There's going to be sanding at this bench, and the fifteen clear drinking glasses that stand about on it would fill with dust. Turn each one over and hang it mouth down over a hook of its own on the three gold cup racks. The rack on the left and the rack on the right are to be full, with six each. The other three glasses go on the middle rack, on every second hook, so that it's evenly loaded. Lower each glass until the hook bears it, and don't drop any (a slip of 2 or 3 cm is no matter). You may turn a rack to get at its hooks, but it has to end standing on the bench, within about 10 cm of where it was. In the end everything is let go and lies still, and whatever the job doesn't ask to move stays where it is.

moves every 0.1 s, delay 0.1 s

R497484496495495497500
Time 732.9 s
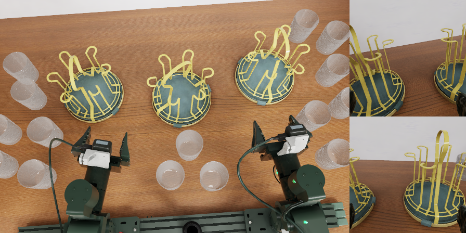C570 R562682319485509598599502515094 L456683311512507599598512487094

R494467492491489493500
R486453482492484491500
R477447474496480491500
R472465469496478490500
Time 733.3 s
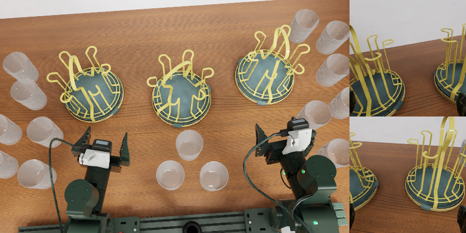C570 R562679315479528594598500522094 L456683311512507599598512487094

R474476469495479490500
R475484471495479490500
R476487472495479490500
R478490473495480490500
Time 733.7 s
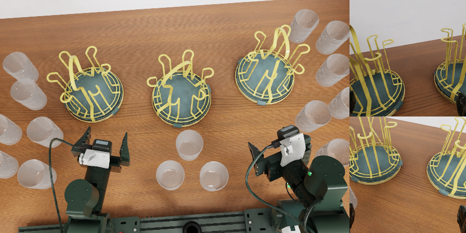C570 R555678304465544582591496541094 L456683311512507599598512487094

R479492473494481490500
R481494474494482490500
R484497477494485490500
R487500479494487490500
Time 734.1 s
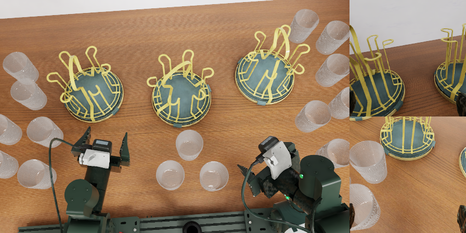C570 R547682293451560564577495563094 L456683311512507599598512487094

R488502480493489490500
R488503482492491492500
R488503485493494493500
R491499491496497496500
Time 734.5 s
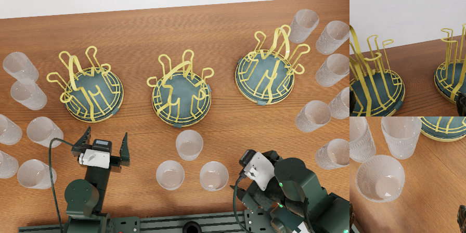C570 R541688283449574544561495579094 L456683311512507599598512487094

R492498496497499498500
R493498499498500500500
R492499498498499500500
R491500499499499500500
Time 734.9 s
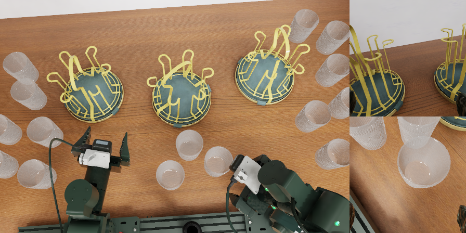C570 R539691280452580536557497582094 L456683311512507599598512487094

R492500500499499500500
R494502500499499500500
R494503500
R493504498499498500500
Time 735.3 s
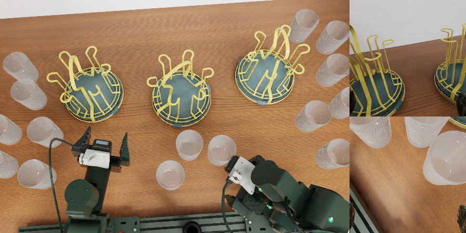C570 R537693279452582533554498584094 L456683311512507599598512487094

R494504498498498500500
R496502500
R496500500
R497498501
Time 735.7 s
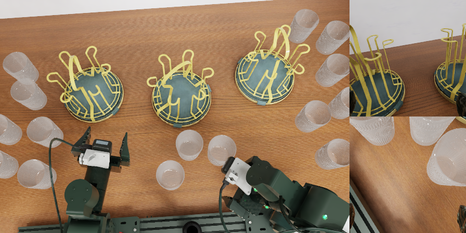C570 R536694278453583531553498585094 L456683311512507599598512487094

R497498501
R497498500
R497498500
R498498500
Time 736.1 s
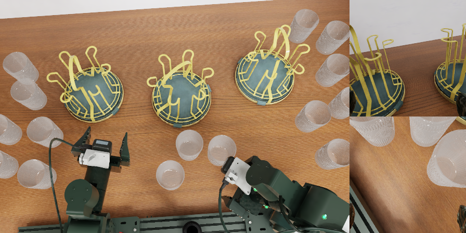C570 R536694279453583531553499585094 L456683311512507599598512487094

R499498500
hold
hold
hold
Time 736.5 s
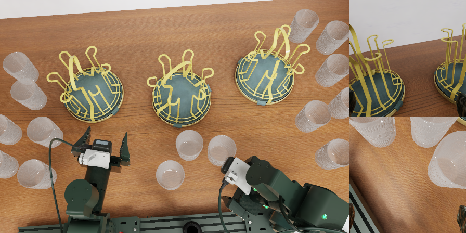C570 R535694278452582531553499585094 L456683311512507599598512487094

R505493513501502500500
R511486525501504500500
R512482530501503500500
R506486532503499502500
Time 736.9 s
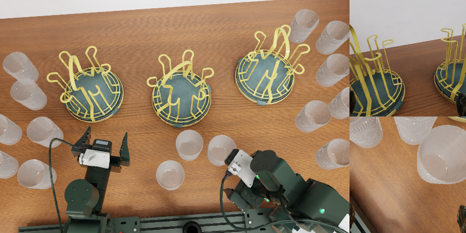C570 R539694284456584533560500580094 L456683311512507599598512487094

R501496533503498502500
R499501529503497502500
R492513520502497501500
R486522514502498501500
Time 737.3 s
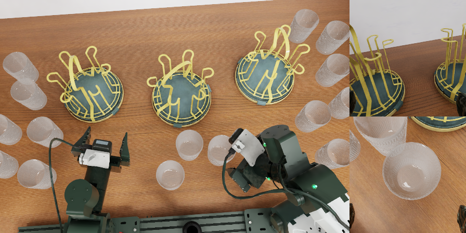C570 R539694297455581538563499577094 L456683311512507599598512487094

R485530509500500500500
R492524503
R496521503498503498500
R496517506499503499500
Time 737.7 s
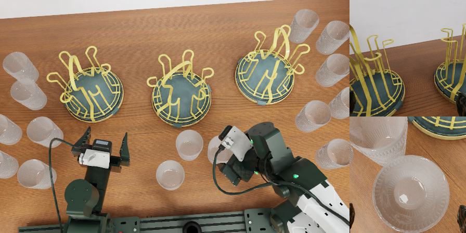C570 R535701300454581537562499579094 L456683311512507599598512487094

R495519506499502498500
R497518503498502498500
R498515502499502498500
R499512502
